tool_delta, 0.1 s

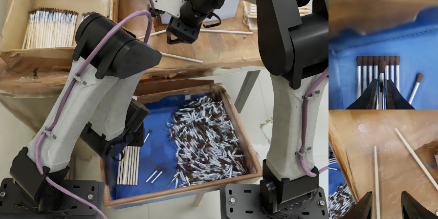R 20 644 523, -41 90 13, 27 -2 96, 30. L -98 861 364, 10 86 51, 99 -7 -7, 8. Camera 906, 0 90 44, 100 0 0

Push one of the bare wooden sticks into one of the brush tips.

R489486515505497499501 L494481504510501500492
